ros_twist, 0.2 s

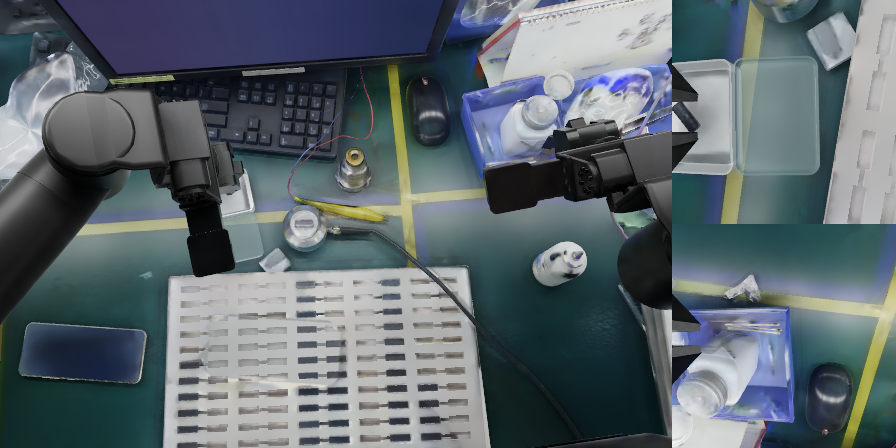R 401 -252 117, 40 -4 -92, 91 14 39, 11. L 426 185 39, 14 2 -99, -12 99 0, 24. Camera 158 47 848, 24 -2 -97, -9 -100 0

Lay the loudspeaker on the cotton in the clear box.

right_twist: {linear: {x: 0.000, y: 0.000, z: 0.000}, angular: {x: 0.00, y: 0.00, z: 0.00}}
right_gripper: {position: 0.010}
left_twist: {linear: {x: 0.000, y: 0.001, z: -0.022}, angular: {x: -0.01, y: 0.03, z: 0.03}}
left_gripper: {position: 0.037}
